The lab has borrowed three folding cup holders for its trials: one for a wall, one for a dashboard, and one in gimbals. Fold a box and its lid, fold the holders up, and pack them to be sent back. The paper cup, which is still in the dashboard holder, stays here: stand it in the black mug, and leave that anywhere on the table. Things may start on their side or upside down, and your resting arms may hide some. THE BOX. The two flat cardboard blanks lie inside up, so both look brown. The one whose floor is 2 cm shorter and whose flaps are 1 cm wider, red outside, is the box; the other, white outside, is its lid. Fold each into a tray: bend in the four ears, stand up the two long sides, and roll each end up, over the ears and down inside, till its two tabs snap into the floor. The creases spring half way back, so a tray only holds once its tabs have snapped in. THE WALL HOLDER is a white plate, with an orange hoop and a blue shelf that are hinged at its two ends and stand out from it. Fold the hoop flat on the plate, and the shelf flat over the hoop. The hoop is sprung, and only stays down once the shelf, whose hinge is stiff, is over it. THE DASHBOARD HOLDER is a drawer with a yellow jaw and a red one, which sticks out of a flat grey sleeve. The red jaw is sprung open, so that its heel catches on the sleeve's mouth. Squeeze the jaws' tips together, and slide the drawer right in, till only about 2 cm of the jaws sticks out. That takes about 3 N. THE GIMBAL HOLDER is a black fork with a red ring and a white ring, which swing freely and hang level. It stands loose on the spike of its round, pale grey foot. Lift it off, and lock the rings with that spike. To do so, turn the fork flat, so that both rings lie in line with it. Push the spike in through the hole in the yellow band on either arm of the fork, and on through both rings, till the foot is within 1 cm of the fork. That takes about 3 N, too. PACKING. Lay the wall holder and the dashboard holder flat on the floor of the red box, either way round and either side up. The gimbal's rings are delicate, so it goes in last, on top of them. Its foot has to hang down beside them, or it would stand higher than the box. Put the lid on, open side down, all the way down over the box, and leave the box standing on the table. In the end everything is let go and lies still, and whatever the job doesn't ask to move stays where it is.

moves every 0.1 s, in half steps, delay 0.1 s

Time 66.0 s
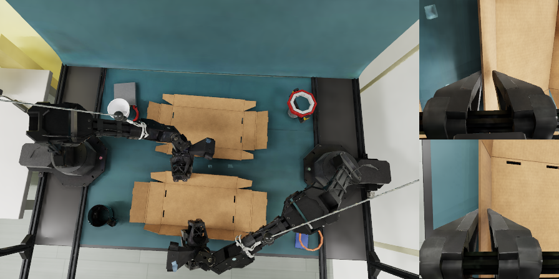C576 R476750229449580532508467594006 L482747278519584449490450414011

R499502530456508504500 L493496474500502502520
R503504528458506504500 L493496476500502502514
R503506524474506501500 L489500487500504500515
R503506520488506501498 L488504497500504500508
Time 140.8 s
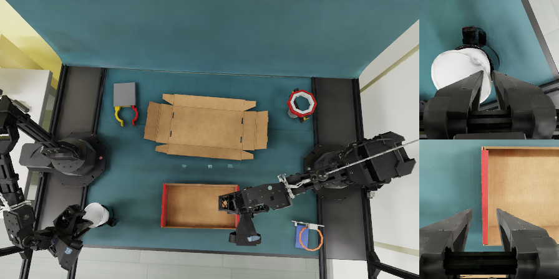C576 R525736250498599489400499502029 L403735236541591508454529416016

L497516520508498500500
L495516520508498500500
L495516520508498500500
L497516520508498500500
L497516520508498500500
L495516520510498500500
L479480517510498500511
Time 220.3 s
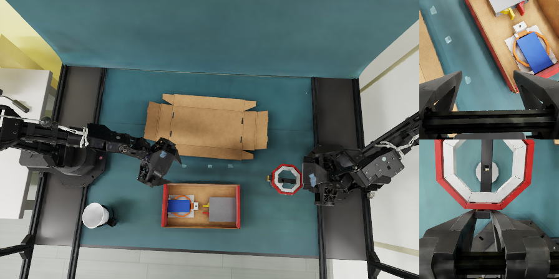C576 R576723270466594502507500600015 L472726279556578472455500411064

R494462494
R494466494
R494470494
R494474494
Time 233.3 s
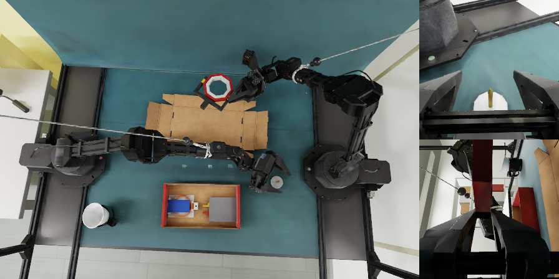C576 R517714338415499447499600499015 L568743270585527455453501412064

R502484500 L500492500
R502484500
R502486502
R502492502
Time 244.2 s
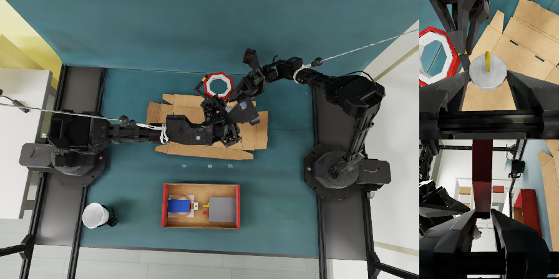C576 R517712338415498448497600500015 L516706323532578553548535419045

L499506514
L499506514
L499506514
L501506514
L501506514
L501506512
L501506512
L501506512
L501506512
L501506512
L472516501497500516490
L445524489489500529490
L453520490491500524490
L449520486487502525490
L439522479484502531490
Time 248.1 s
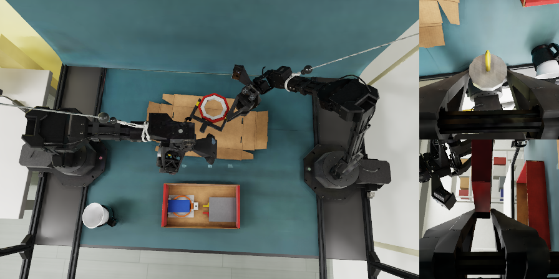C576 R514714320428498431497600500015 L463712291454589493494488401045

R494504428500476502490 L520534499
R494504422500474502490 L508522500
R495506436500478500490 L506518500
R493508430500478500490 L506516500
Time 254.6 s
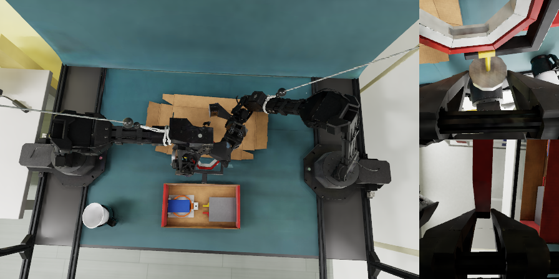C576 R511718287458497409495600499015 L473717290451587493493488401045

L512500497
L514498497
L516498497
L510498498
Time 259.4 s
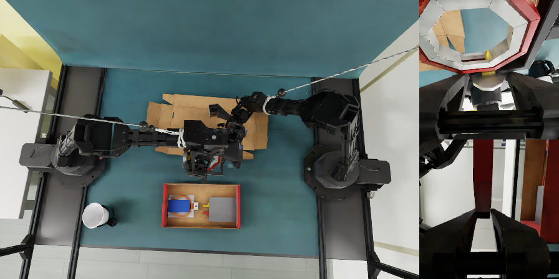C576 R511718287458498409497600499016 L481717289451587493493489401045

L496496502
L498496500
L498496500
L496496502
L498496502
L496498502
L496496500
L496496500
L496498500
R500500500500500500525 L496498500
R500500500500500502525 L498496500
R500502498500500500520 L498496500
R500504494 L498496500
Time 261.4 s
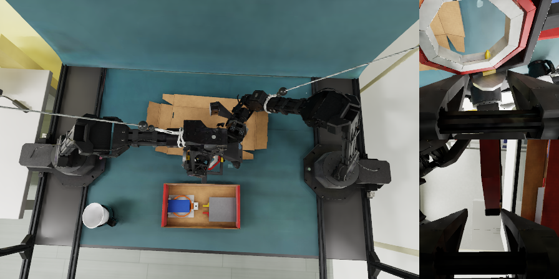C576 R511717288457497410495600499040 L481717289450587493493488401045

R527506557
R529508565
R544496538
R561486513498498496500
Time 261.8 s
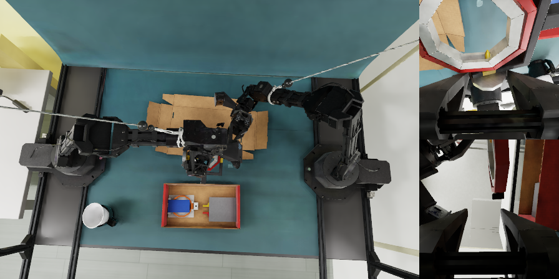C576 R516717298457497410494600500040 L481717289451587493493488401045

R554482495
R558478491 L508502496500512494490
R568474489 L518502491500526490490
R558478489 L517500489502526490490
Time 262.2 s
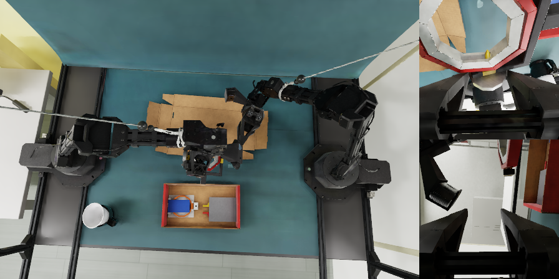C576 R526712299457497410494600500040 L481717289451587495488488401045

R560478493 L519500487503528490490
R566476491 L523502489503532490490
R556480491 L522504491502526492490
R537498482512496491500 L523506489504528492490
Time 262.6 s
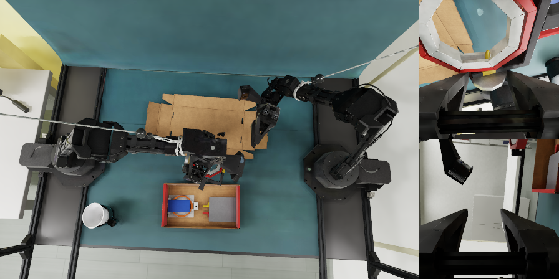C576 R536706298457498410494600501040 L484716287456590504469489405045

R526512469525494489500 L527510487504536492490
R522522465535494486500 L529514483506542492490
R520526467537494486500 L529518479506544494490
R521530471539494486500 L529516479506544496490
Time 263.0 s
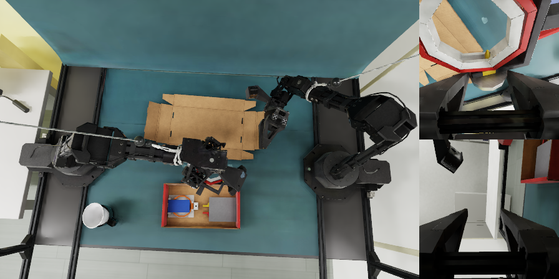C576 R541706295458515410496598518040 L487716284463592514448493415045

R521532475539496486500 L527516481508542498490
R521532481537496486500 L527516481508542498490
R521532485537498488500 L525518479508544500490
R522534493539500488500 L525518479508544502490
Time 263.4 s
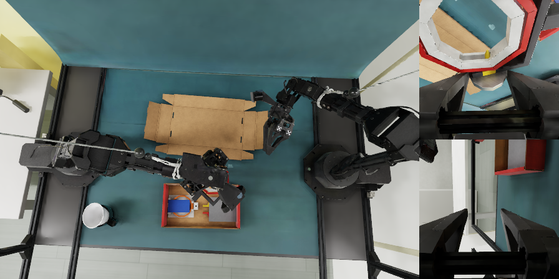C576 R544709292461540417500590543040 L490716281471592526426496432045

R522536497539500488500 L523518479510544503490
R522536501540500490500 L521520479512542503490
R522534505538500490500 L521518479512542503490
R520534509538502492500 L519520477512542505490
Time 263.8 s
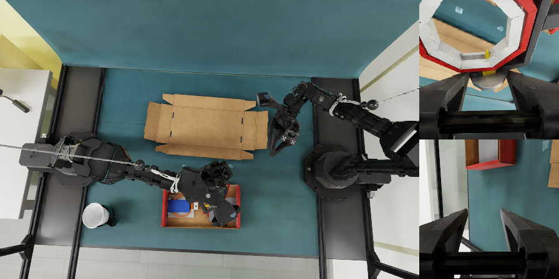C576 R548713293461559429503578563040 L493717277477590537412497452045

R521534513538502492500 L517522479512542509490
R523534517540504494500 L515522479513542511490
R523532519540504494500 L515522479515542511490
R523530521540504494500 L513522479517540511490
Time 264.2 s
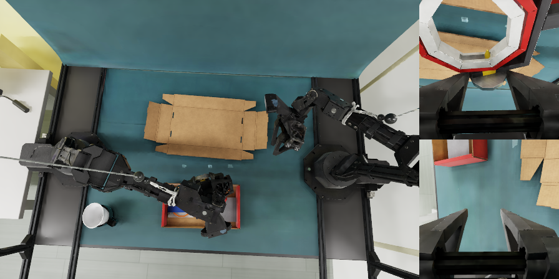C576 R552716296460577450505556583040 L495718273486587548402495481045

R521530525538504494500 L513524479517540511490
R521528527538504496500 L509542486512526509490
R519526525534504496500 L506554496506510506490
R513524517524502495500 L504552504
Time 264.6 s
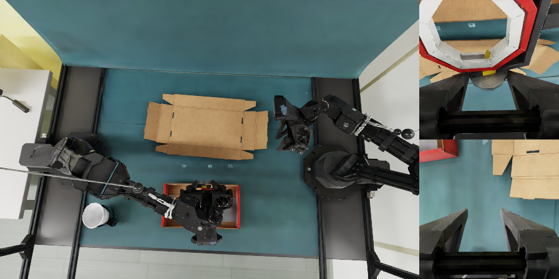C576 R556718301458587473507533594040 L496721268493583556400491501045

R513524517522502495500 L502536508
R515522519522502497500 L502526508
R513522519522502497500 L502518506
R507522512514502495500 L504516506
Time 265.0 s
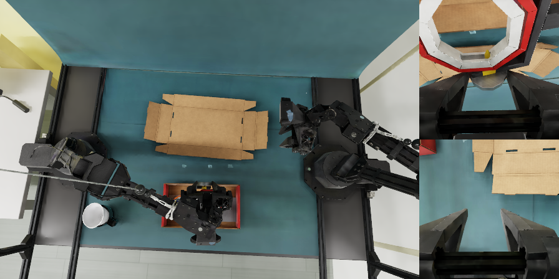C576 R559719305457590488508517598040 L496724268493583556401490502045

R504520510510502496505 L504516506
R507520512512502497505 L502518506
R509520514514502497500 L504516506
R509518514514502497500 L504516506
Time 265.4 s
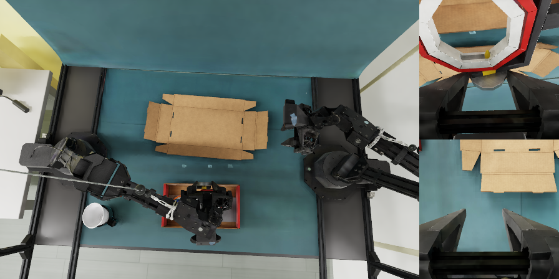C576 R561719307456590498508507599044 L496724268493583556401490502045

R507518512512502495500 L504516506
R502520506506502496500 L502516506
R498520502 L502516506
R498518500498502494500 L502512506
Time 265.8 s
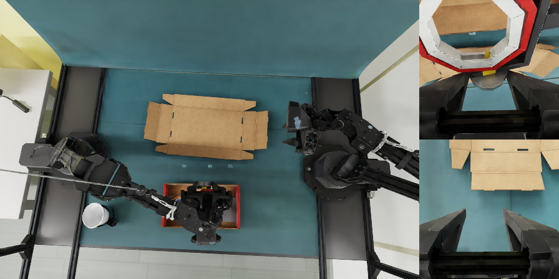C576 R562719309455589505509499600044 L496725268492582556401489502045

R498516500496502494500 L502510506
R498518500496500494500 L504510506
R498518500496500494500 L502508506
R496516500496502494500 L502504504
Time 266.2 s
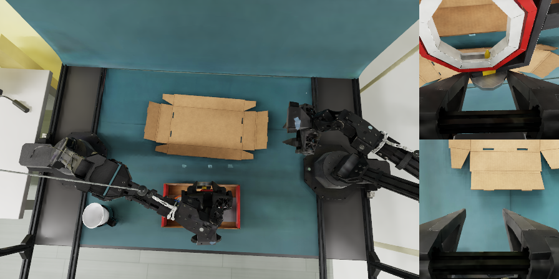C576 R562719308455589506509498600044 L496726268492582557401489501045

R496516500496502494500 L502502504
R496516502496502496500 L502502504
R496516500496500496500 L502502504
R496516502496502494500 L502502504
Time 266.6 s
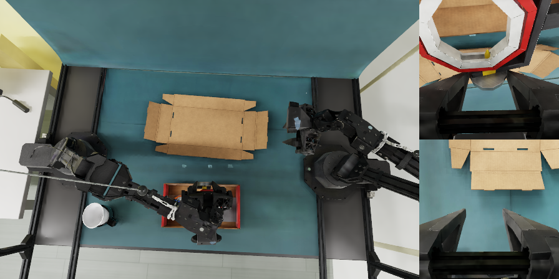C576 R562719308455589505509498600044 L497726268492582557401489501045

R498518502496502494500 L502502504
R498518502496502494500 L502502504
R498518502496502494500 L502502504
R498518502496502494500
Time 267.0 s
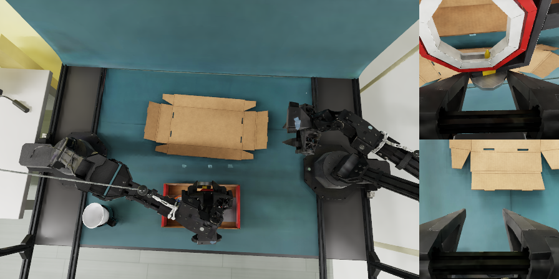C576 R562719308455589505509498600044 L497726269492582557401489501045

R498518502496502494500
R498518502496502494500
R498514502
R498508500
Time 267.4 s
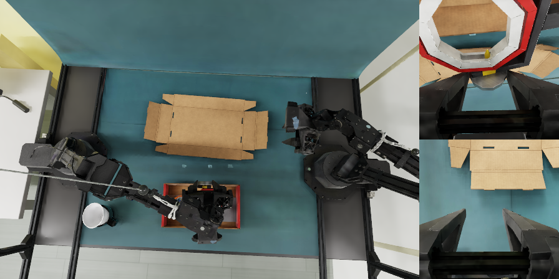C576 R562721309456590505509499600044 L497727269491582557401489501045

R498504498
hold
hold
hold
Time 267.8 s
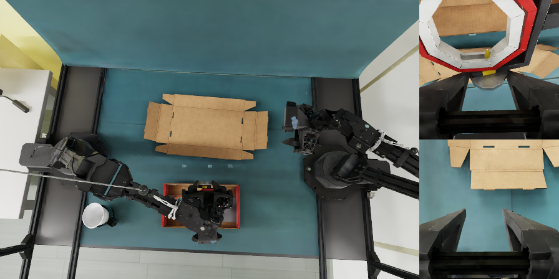C576 R562721309457590504510500600044 L497727269491582557401489501045

hold
L500514498
L500528496
L500540496
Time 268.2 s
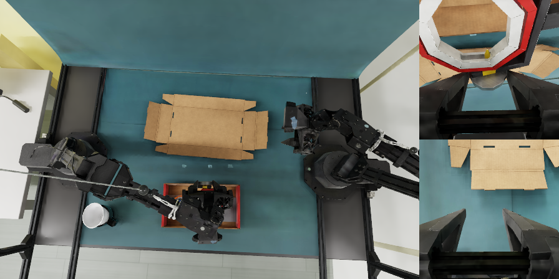C576 R562721309457590504510500600044 L497727269492582557401490501045

L496548494
L495538482
L493528472
L493530476
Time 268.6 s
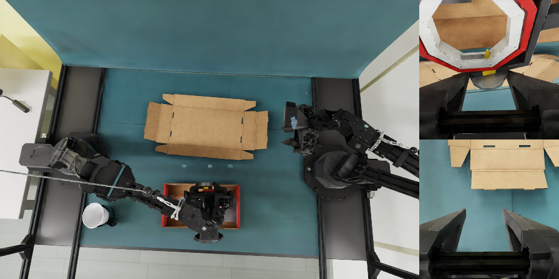C576 R562721309457590504510500600044 L498733268491582557401490500045

L497530478496504500490
L497536486494502500490
L496540492494502500490
L492532496
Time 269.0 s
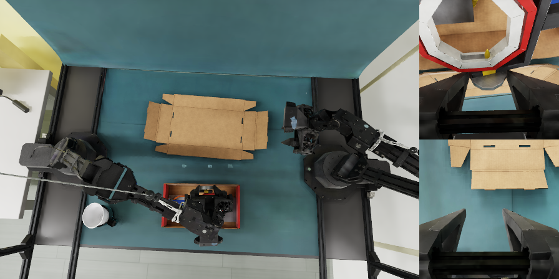C576 R562721309457590504510500600044 L498737266492583555400490501045

L492528498496500502490
L494526498
L494526500496500502490
L494520502
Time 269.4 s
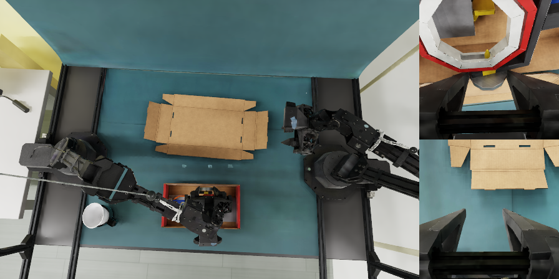C576 R562721309457590504510500600044 L498742265493584553400490502045

L494520502496500502490
L494520504
L494522504496498502490
L494522502494498502490
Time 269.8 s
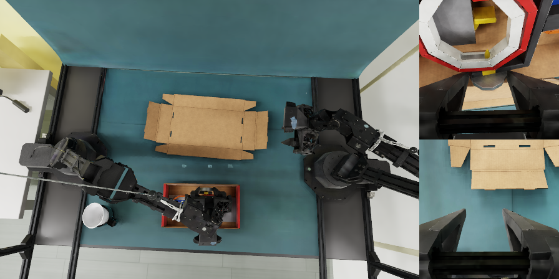C576 R562721309457590504510500600044 L498745265493585552401490503045

L494516502
L494512502
L492508500
L492508500
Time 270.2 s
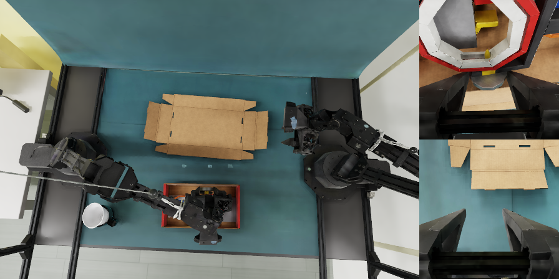C576 R562721309457590504510500600044 L498746265493587550401490503045

L492508500
L492508500
L494506500
L494506500
L492504500
L494506502
L494506502
L494506500
L492506500
L492504500
L494506500
L494506502
L492506500
L494506500500500502514
L494506500500500502514
L494506502500498502512
L494506502
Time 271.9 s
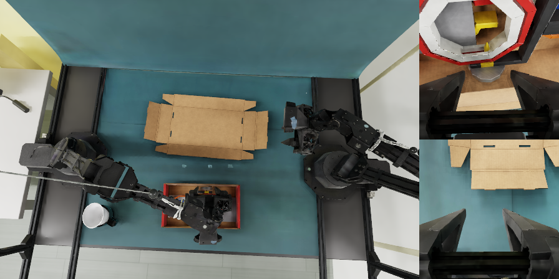C576 R562721309457590504510500600044 L498746265493587550401490503057

L494506500
L494506500
L494506500
L494506500
L494504502
L495484488
L497468476
L502452468
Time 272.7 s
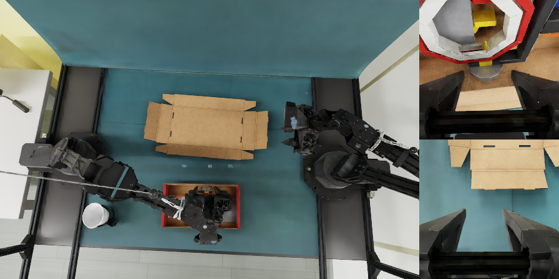C576 R562721309457590504510500600044 L498745265492586550401490501058

L502448460
L500436468
L497426478
L498450490
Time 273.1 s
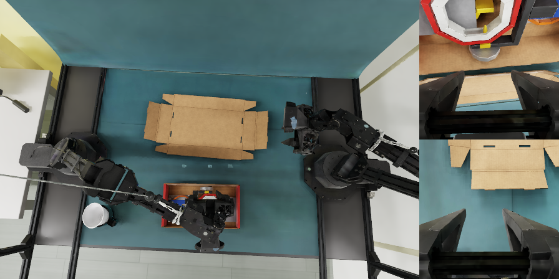C576 R562721309457590504510500600044 L498735261491586550401490501058

L498442494
L500424494
L517446513488492495500
L532480534476482491500
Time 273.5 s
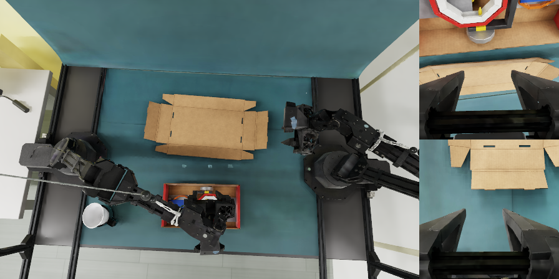C576 R562721309457590504510500600044 L498726260490586550401489501058

L543508556467474490500
L547516568465468490500
L543516566465466488500
L541518558465468490500
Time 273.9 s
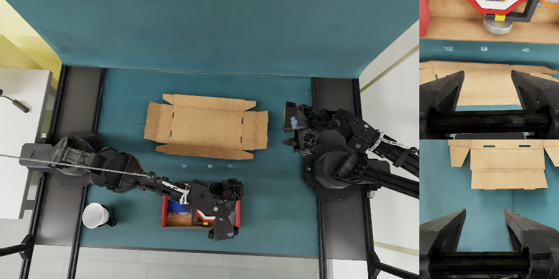C576 R562721309457590504510500600044 L505727270489594532401493487058

L537518554467470490495
L533518554467468490495
L533518556469468490495
L529518559470466491500
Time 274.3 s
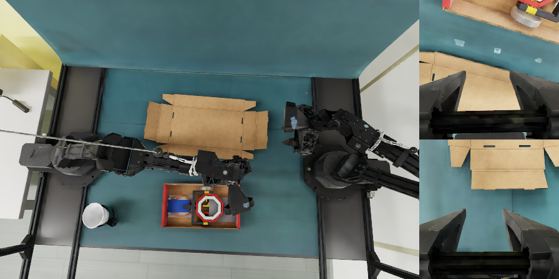C576 R562721309457590504510500600044 L511730281491599512405495469054

L525518559470466491500
L523514559470466491500
L521516561470466491500
L517518561470464493500
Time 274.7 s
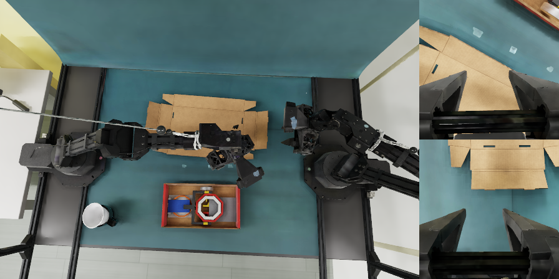C576 R562721309457590504510500600044 L516732293496600493413493450052

L515516561470464493500
L515514561470464493500
L513514561472464491495
L511514562472464493495
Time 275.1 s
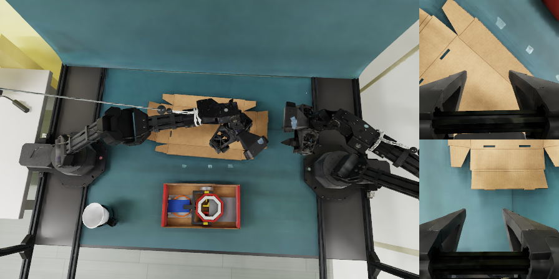C576 R562721309457590504510500600044 L519734305504597477426487434051

L509510564472464491500
L507510564472462491500
R475496513505502490500 L505510564474462493500
R449494525511506477500 L505506562476464493500
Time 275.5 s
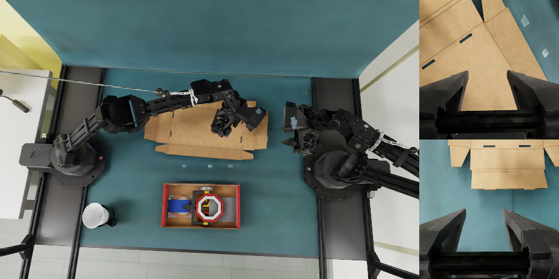C576 R562721309457590504510500600044 L520736316513593466439480423048

R445488523513502479500 L504504542482476495500
R437492517517498483500 L504506536482478495500
R427496518521502483500 L504506538480476495500
R424498512521502485500 L504506538482476495500
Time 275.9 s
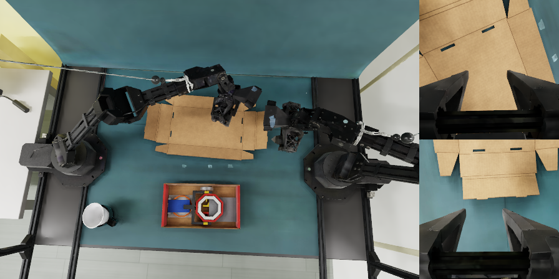C576 R553722312472595511514493599044 L521736327524588459455472415048

R422502502525498489500 L498506548482474495495
R422506498528498491500 L498506550482472493495
R422506494526498493500 L498506546482474493500
R421510486526496497500 L498504548482474493500
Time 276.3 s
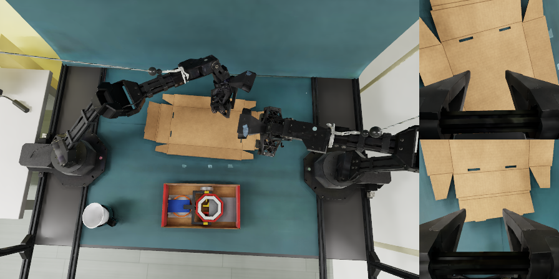C576 R540726311482596523515479597044 L520737336533583455467465412043

R423514482526496499500 L498504550480472495500
R427514478524496501500 L496506550480474495500
R430514471524494503505 L496506550482474493500
R432514467522492505505 L494506550482472493500
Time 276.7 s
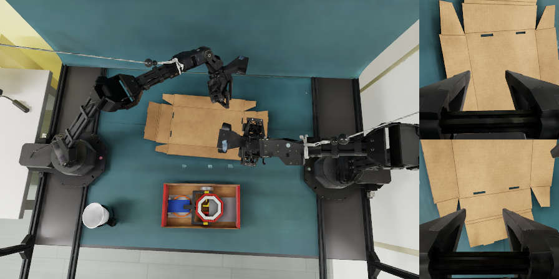C576 R528731307486592535514466593045 L519738346542578453480458412043

R436514467520492507500 L496506546484474495500
R455502478514494505500 L497504530488482497500
R461498482512494507500 L501502512492492496500
R465496484512496507500 L504500498496498496500
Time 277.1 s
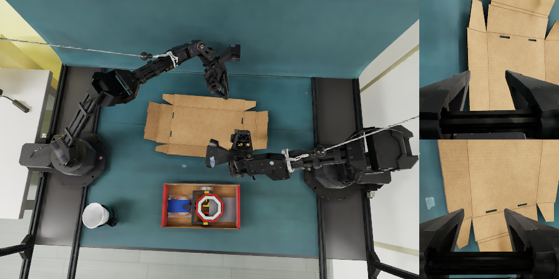C576 R520736302485589544511458590049 L518739354550574454491452413043

R467498482510496507500 L504500492
R471494483508494508500 L506498492
R475492487508496508500 L506498492
R476490491506496508500 L506496492
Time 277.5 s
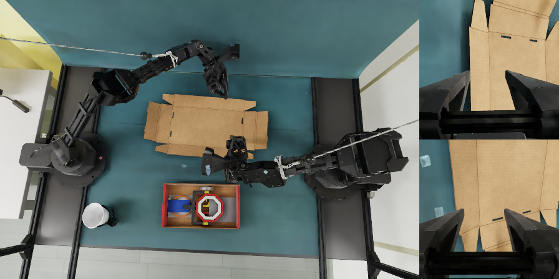C576 R516739299483586548510453588049 L518740355550573454492451413043

R477488489506496508500 L506496492
R478488491506498508500 L506496492
R478486491506496508500 L506496492
R480486493504496506500 L504498492
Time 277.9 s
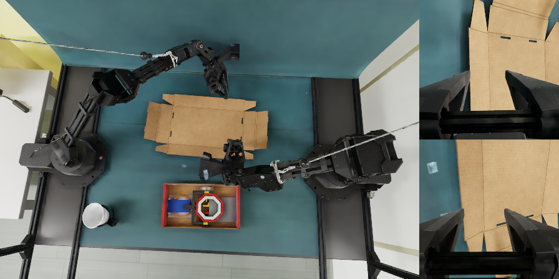C576 R514741297482585550509451587049 L518740355551573454491451413043

R484484497502498506500 L502498496
R488480499502500508500 L502498496
R488478501502500508500 L502496498
R488480499502498506500
